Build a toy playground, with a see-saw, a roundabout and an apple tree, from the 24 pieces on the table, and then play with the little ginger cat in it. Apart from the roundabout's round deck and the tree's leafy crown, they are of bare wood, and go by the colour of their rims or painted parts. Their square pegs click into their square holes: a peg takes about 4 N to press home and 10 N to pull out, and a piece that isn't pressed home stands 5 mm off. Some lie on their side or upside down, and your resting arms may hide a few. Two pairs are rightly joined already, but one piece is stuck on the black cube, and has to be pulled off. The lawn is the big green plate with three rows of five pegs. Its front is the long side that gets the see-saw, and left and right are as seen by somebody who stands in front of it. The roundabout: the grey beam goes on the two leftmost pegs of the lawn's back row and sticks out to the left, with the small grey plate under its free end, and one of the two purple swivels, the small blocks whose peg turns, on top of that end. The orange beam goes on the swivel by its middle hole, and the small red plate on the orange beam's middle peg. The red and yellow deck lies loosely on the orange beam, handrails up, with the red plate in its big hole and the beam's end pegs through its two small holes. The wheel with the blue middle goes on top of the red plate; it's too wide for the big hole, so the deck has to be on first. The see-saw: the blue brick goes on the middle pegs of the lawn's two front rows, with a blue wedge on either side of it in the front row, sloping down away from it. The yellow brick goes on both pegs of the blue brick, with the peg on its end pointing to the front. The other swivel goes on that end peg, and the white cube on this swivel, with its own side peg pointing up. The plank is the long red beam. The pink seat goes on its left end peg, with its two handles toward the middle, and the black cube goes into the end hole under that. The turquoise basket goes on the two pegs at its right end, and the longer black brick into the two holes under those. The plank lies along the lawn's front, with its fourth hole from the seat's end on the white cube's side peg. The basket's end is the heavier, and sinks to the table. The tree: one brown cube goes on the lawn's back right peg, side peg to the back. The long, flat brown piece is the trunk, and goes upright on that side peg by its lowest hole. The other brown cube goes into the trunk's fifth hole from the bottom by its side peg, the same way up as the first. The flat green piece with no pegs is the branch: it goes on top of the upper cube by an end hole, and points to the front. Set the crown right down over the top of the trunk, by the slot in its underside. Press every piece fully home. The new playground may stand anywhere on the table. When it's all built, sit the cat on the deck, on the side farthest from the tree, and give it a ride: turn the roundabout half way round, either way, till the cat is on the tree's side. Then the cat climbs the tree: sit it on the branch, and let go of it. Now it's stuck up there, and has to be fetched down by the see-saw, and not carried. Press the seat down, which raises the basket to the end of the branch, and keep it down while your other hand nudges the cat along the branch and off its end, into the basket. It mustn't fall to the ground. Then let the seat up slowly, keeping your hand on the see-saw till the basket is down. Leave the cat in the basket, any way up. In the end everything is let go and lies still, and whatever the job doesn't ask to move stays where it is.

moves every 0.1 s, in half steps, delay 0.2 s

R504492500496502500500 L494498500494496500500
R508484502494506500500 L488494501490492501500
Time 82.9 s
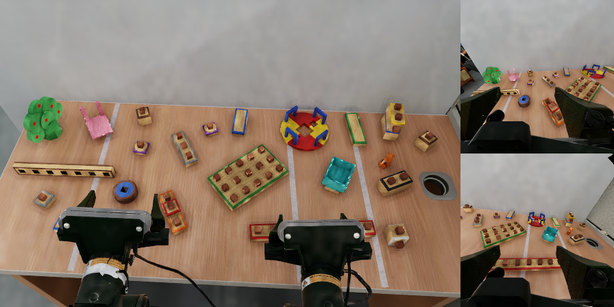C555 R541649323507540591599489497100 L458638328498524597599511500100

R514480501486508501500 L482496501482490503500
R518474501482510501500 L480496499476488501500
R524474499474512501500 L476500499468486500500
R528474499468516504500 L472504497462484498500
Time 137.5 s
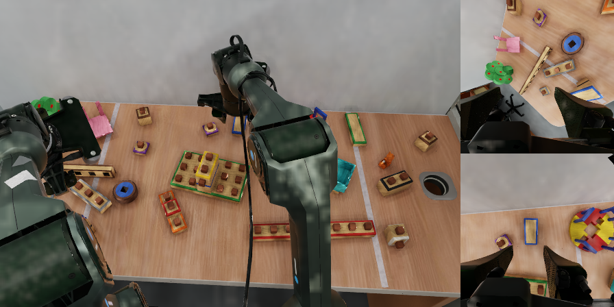C555 R509662391504597525599500485053 L419642352478588541543547423099

R498502508
R498502506
R498502506
R498502506
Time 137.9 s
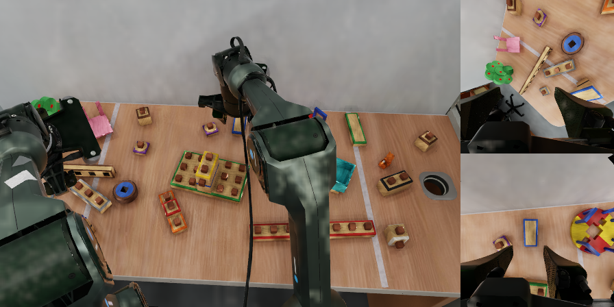C555 R509663392504597525599500485053 L419642352478588541543547423099

R500502506
R500500504
hold
hold
hold
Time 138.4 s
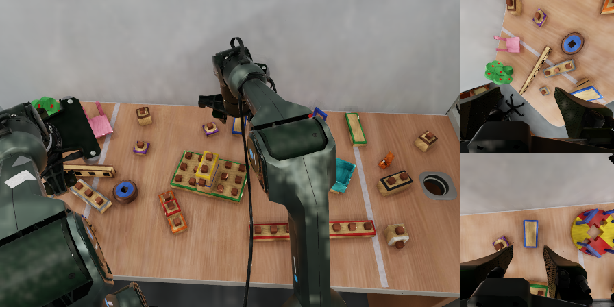C555 R509663392503597525599500485053 L419642352478588541543547423099

hold
R500516504
R502528506
R502532506
R502532502
R504532500
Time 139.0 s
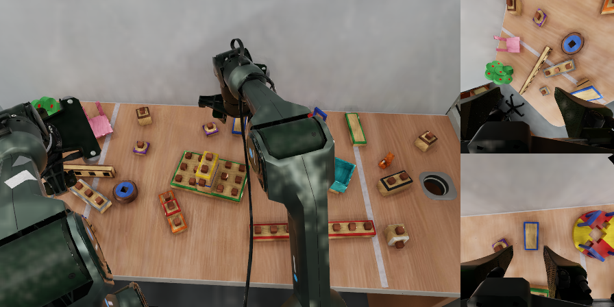C555 R508665394503596527599501485053 L419642352478588541543547423099

R504530498
R504528498
R504524496
R506524496
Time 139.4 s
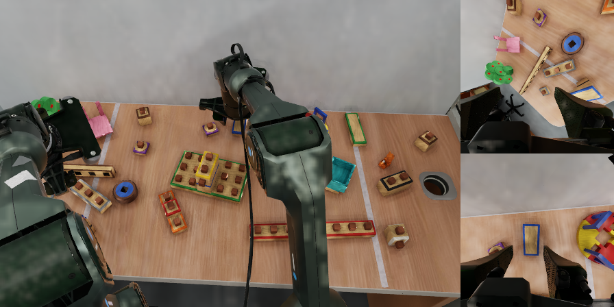C555 R508669395503596527599502485053 L419642352478588541543547423099

R506524496
R506522496
R504518494
R504512492
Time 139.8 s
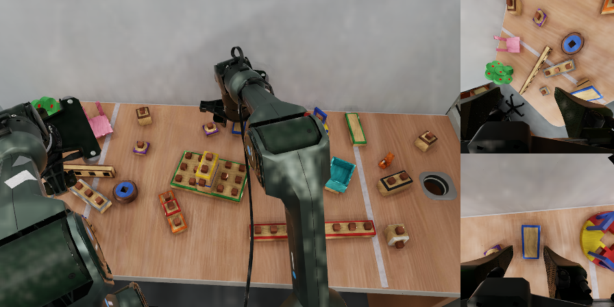C555 R508671396502596527599502485053 L419642352478588541543547423099

R504510492496502498460
R504508492496502498460
R504508492496502498460
R504506492496500498470
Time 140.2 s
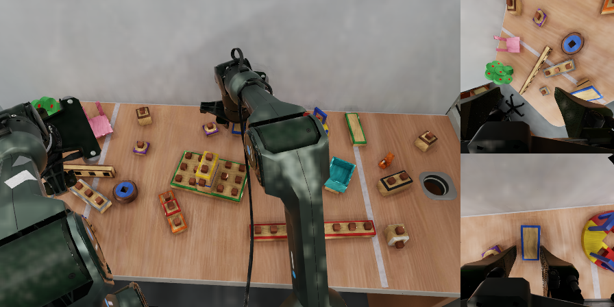C555 R508672396502596527599502485031 L419642352478588541543547423099

R504506492496500498470
R504506492496500498470
R504506492
R504506494
R502506496
R502504496
R502504496
R502504496
R502504496
R502504496
R502504496
R502504498
R502504498
R502502498
R502502498
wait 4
R500484496
R498466494
R495450480500502500490
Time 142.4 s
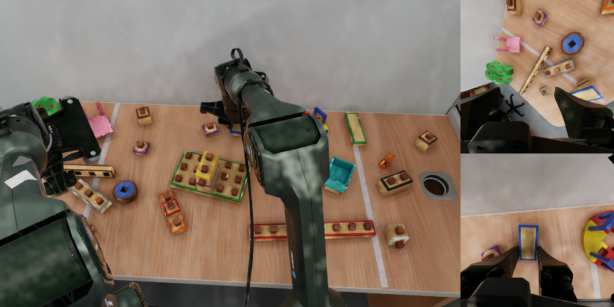C555 R509672396503596526599501485031 L419642352478588541543547423099

R491434474502506502490
R488416457508510504490
R487402447512516505490
R489408439514516505490
